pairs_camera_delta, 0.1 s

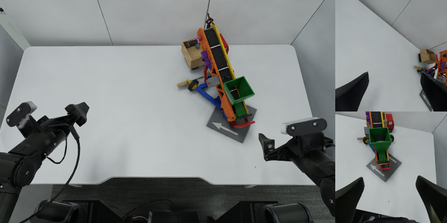R 289 58 610, -8 -37 93, 98 -22 0, 89. L -248 11 621, 16 -43 89, 78 -49 -38, 90. Camera 847, -2 -40 -92

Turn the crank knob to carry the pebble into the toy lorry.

R: position x=+0 y=+0 z=+0 rotation rx=+0.0 ry=-0.1 rz=+0.1 grip=+1 | L: position x=-7 y=+24 z=+3 rotation rx=-3.1 ry=-1.4 rz=+0.7
